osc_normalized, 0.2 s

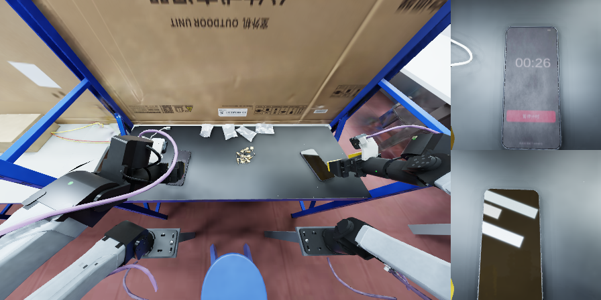R 255 -399 102, 62 14 -77, 28 -96 5, 93. L 228 259 116, 60 -2 -80, -5 -100 -1, 92. Camera 34 52 528, 54 -1 -84, -1 -100 1

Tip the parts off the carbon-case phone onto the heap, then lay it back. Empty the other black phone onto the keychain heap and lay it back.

[-0.011, -0.003, 0.042, 0.010, 0.000, -0.005, -1.00, 0.000, 0.000, 0.000, 0.000, 0.000, 0.000, -1.00]
